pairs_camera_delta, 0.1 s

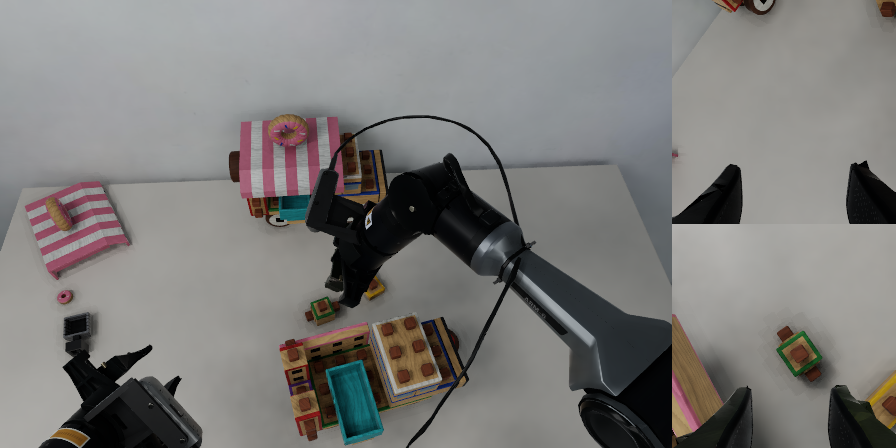R 2 65 691, -41 43 81, 23 -81 54, 32. L -216 176 608, 22 -30 93, 63 77 10, 45. Camera 800, 0 -54 -84

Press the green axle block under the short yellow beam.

R: position x=+10 y=-14 z=+25 rotation rx=-1.5 ry=+8.6 rz=+8.9 grip=+1 | L: grip=+1
